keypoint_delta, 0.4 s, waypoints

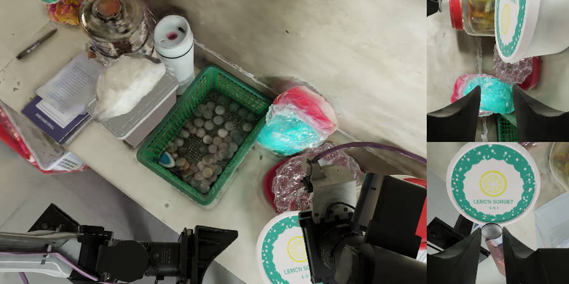R 163 582 -7, -5 97 25, 98 1 17, 24. L 23 658 18, 98 19 -3, -19 97 -15, 37. Camera 795, -1 95 30, 100 1 0

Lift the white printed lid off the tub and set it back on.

R500500500504500501495500499 L522534505495502474495510453
